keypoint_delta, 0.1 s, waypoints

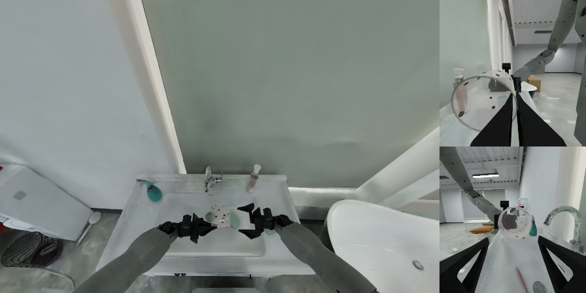R 99 696 236, -96 -27 1, 0 1 100, 89. L -16 677 199, 96 -27 0, 0 0 -100, 6. Base. Camera 1039, 1 71 71, 100 -1 0

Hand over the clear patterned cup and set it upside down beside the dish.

R500500500501500496501501505 L503503495500500505500500494 B500500500
